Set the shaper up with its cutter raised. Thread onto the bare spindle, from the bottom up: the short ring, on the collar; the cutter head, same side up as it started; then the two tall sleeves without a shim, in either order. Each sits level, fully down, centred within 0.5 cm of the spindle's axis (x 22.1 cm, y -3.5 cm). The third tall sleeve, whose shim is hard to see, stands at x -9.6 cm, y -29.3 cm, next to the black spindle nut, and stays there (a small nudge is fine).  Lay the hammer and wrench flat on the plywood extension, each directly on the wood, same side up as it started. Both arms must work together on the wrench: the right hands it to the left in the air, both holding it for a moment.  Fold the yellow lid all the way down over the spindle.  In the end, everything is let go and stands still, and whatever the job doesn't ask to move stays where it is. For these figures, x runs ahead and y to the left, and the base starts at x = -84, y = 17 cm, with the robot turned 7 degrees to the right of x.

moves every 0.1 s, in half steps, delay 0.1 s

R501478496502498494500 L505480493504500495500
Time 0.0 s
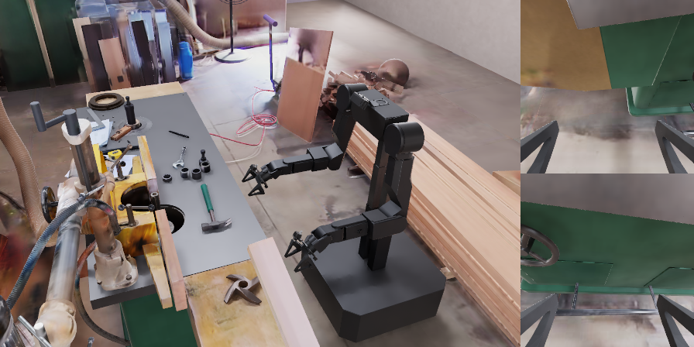C534 R478830708418553480468485593099e586806754 L528833581424554464466514593099e640806614

R503454493502498488500 L509456486505500491500
R499404485503494486495 L511406470505498491491
R494368481506492483495 L515374454505498487491
R486342475506492485492 L508350443504498489488
R489344472506492485495 L505348446503498491494
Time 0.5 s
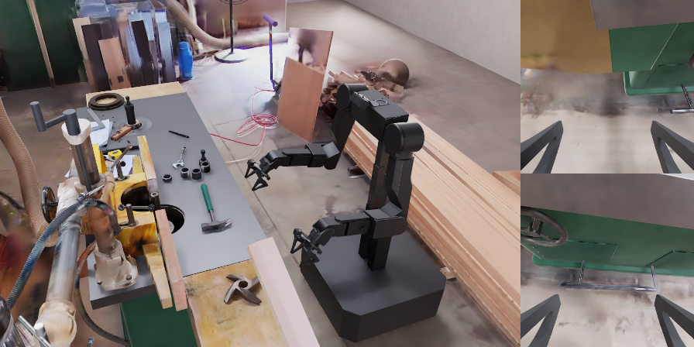C534 R482820707434573482461487591093e579803755 L534823579437572471467509594089e639804609

R495356473506490485493 L510356450504498489490
R499364474504490482500 L515364454507498488494
R498366478507492481494 L514364450505496487490
R494366493518488485500 L516366451505496487493e517310259
R501372513527490478493e308162625 L526370441493504478489
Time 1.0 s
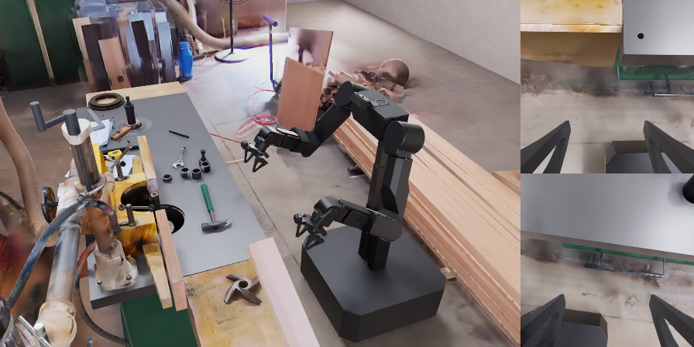C534 R483790698454586478452497588083e550782762 L537793572449584484465497594073e629791589

R511372504526490471495e363182554 L536376443493504472493
R513368499524490470493e410218507 L528374448494500476490
R502362501521494478500e452260486 L523388468504502478494e498292435
R492372499517496483493 L525394460503500475490e506302462
R496392494513496475495 L532388437502492477493
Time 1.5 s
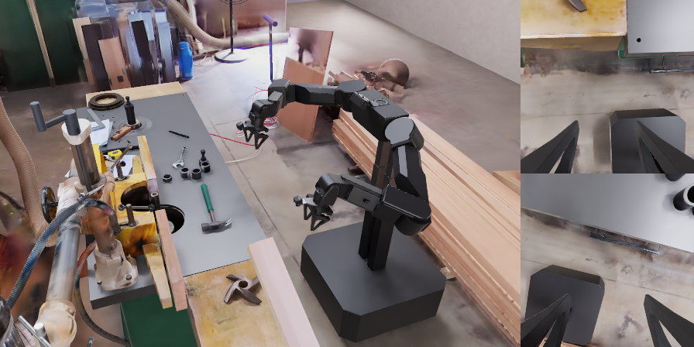C534 R488759696481597488443499582072e523719774 L543764565468594492469497595056e631736551

R489438496509500488500 L519434449499492487500
R481468495504504506500 L511482466495492496500
R496506499 L510520489500496494500
R500510500 L508514490
R499506497 L506508489
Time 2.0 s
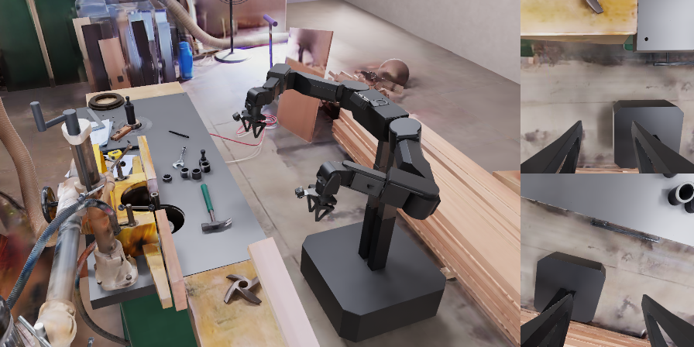C534 R487747696488599492442500582068e523700771 L545752559475596492467499594050e632715549

R499504497 L506508489
R499504497 L505506491
R499502497 L505504493
L504502495
hold
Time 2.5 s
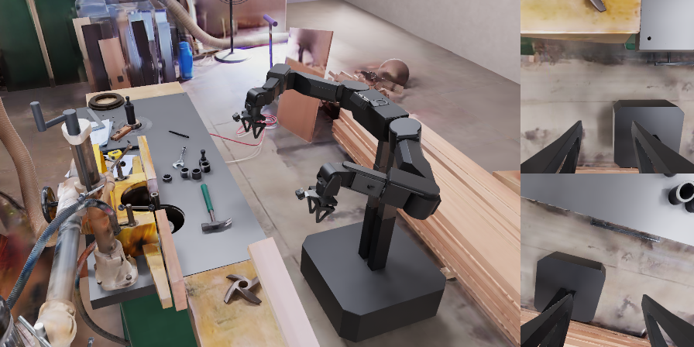C534 R487748696489599492442500582068e522700770 L545752558475597492465499594050e632715549

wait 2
B505499500
B510498500
B515497500
B519496500
B520495500
B520494500
B520494500
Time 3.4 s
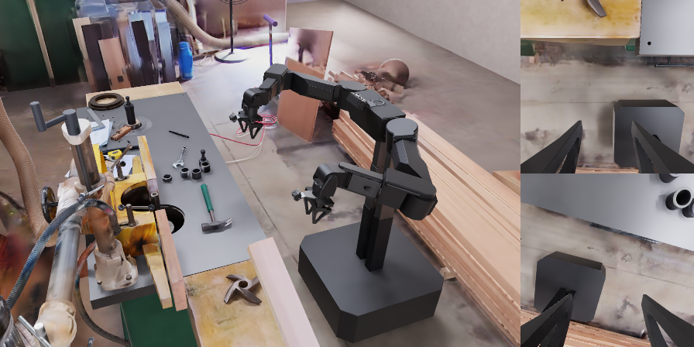C534 R483748695489599493442500582068e518700769 L542752557476597492465499594050e629715548

B520494500
B520494500
B521494499
B520494499
B521494499
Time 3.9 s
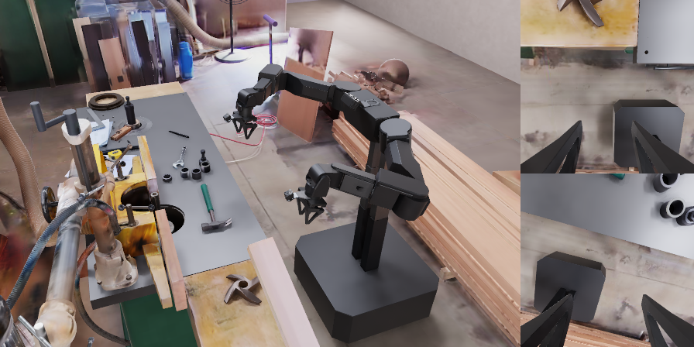C534 R476748694489599493442500582068e512700769 L536752556476597492465499594050e623715547

B520495500
B520495500
B520495500
B520494500
B520494500
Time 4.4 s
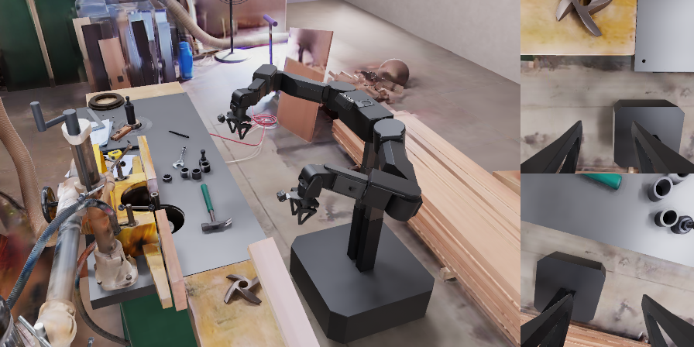C534 R470748693489599493442500582068e506700768 L529752555476597492465499594050e616715546

B521494500
B521494499
B521494499
B520494499
B520495499
